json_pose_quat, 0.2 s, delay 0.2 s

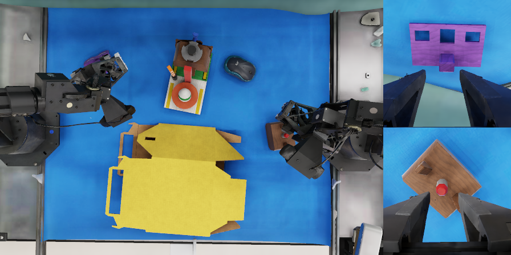R 7 -266 100, -15 11 -98, 56 83 1, 27. L 179 253 66, 53 25 -81, -47 88 -3, 32. Camera 3 -3 722, 2 0 -100, 2 -100 0
{"right": {"position": [0.007, -0.266, 0.100], "rotation": [0.086, -0.292, -0.952, -0.030], "gripper": 0.027}, "left": {"position": [0.179, 0.253, 0.066], "rotation": [0.302, -0.237, 0.921, 0.061], "gripper": 0.032}}

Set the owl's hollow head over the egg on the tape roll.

{"right": {"position": [0.006, -0.265, 0.080], "rotation": [0.081, -0.296, -0.951, -0.027]}, "left": {"position": [0.191, 0.262, 0.046], "rotation": [0.302, -0.230, 0.922, 0.073]}}
